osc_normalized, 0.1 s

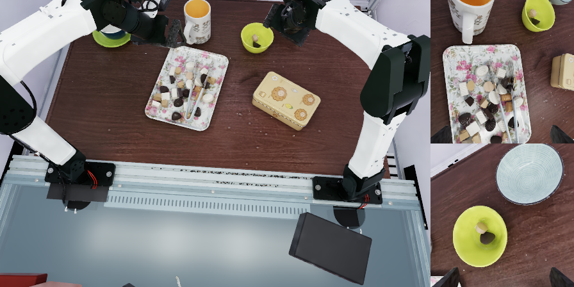R 469 -185 140, 55 5 -83, -32 -91 -26, 85. L 340 144 210, 35 -45 -82, -32 -88 34, 94. Camera -157 -6 780, 34 1 -94, 6 -100 1

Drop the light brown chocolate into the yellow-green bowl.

[-0.014, -0.004, 0.014, -0.002, 0.001, 0.003, -1.00, 0.000, 0.000, 0.000, 0.000, 0.000, 0.000, -1.00]
